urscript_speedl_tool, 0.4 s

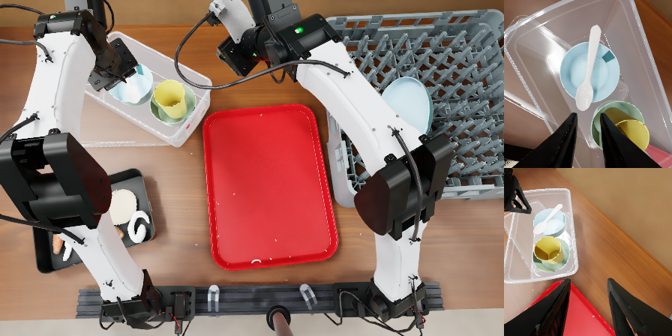R -48 550 432, -56 69 46, 63 -2 78, 41. L -299 633 422, -12 94 31, 81 -9 58, 27. Camera 789, 0 95 30, 100 0 0

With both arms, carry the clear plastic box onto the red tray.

speedl(in_tool([0.025, -0.034, 0.107, 0.18, 0.07, -0.04]), a=5) # right
rq_move(140) # right
speedl(in_tool([0.037, -0.078, -0.065, 0.05, 0.00, -0.37]), a=5) # left
rq_move(140) # left
